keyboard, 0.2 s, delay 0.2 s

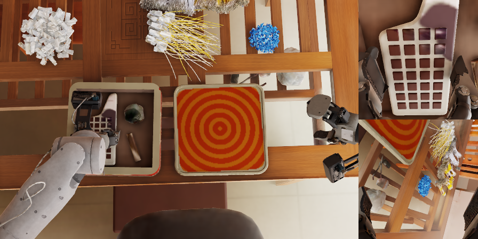R 304 1084 219, -82 48 32, -33 -84 42, 118. L -204 1206 205, 1 94 34, 100 0 -1, 83. Camera 1223, 0 98 20, 100 0 0

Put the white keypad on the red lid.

L> r24 s1 x41
